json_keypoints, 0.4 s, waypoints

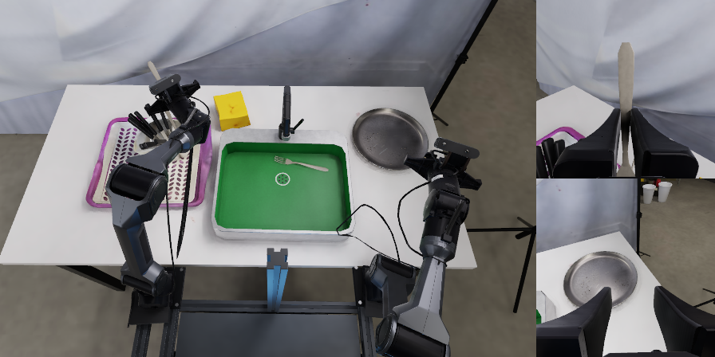R 240 -422 288, 77 -39 -50, -44 -90 1, 39. L 522 294 258, 81 55 -18, 57 -82 4, 10. Camera -170 3 974, 47 -1 -88, -2 -100 0
{"right": {"points": [147.0, -375.7, 347.5, 253.1, -395.7, 287.3, 226.7, -449.0, 287.9]}, "left": {"points": [424.9, 227.9, 279.3, 530.9, 282.3, 258.8, 514.1, 306.7, 257.7]}}

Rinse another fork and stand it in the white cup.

{"right": {"points": [146.9, -375.6, 347.5, 253.2, -395.2, 287.2, 226.4, -449.3, 287.7]}, "left": {"points": [424.2, 229.5, 276.3, 526.5, 289.4, 255.1, 514.9, 305.6, 254.5]}}
